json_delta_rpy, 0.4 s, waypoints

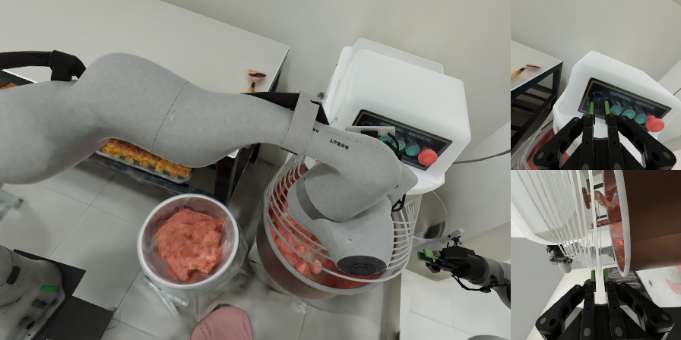R 365 -543 688, -5 99 9, -15 8 -99, 19. L 470 -219 969, 98 -11 -19, -2 -90 43, 22. Camera -14 7 1423, 56 0 -83, 24 -96 16

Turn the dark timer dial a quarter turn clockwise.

{"right": {"position": {"x": 1.0, "y": 3.3, "z": 1.0}, "rotation": {"roll": 0.0, "pitch": -1.0, "yaw": 0.1}}, "left": {"position": {"x": 2.0, "y": -0.3, "z": -1.7}, "rotation": {"roll": -0.1, "pitch": 0.2, "yaw": 0.3}}}
